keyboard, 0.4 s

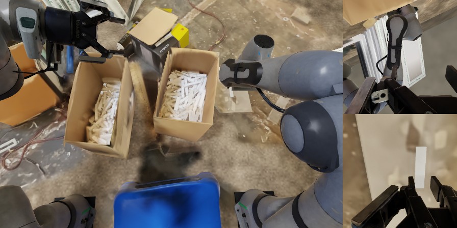R 316 878 443, -1 100 1, -100 -1 -2, 30. L -119 407 340, 92 38 12, 6 -42 91, 74. Camera 907, 1 95 32, 100 -1 0

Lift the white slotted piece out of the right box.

R> r86
